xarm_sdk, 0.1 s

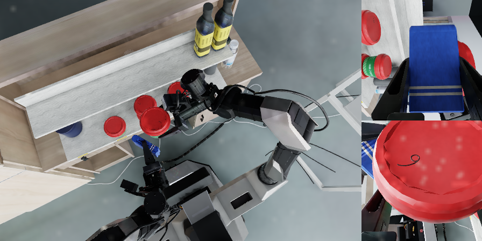R 307 -21 406, 9 92 -38, 97 -16 -16, 75. L 260 47 402, 99 -13 -6, 6 -2 100, 49. Camera 99 14 1117, 25 -14 -96, -48 -88 0
right.set_servo_cartesian([307.2, -21.0, 406.4, -157.3, -65.4, 59.9])
right.set_gripper_position(605)
left.set_servo_cartesian([259.7, 47.1, 401.7, 93.6, -0.5, 82.4])
left.set_gripper_position(395)

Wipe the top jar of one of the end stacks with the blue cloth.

right.set_servo_cartesian([306.6, -22.0, 409.8, -156.6, -65.6, 59.6])
right.set_gripper_position(463)
left.set_servo_cartesian([259.6, 33.0, 399.6, 95.2, 3.8, 87.8])
left.set_gripper_position(261)
